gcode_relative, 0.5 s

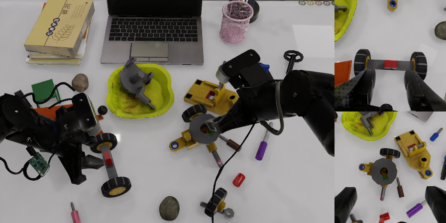R 379 -172 177, 44 30 -84, 56 -83 0, 89. L 330 110 106, 17 -48 -86, -94 -33 -1, 36. Camera 6 -37 726, 56 -1 -83, -1 -100 0

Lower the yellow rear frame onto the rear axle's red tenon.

T1 G91 G1 X53.0 Y-12.5 Z-22.3 A5.3 B-3.5 C12.1 S89.3
T2 G91 G1 X0.0 Y0.0 Z0.0 A0.0 B0.0 C0.0 S37.2
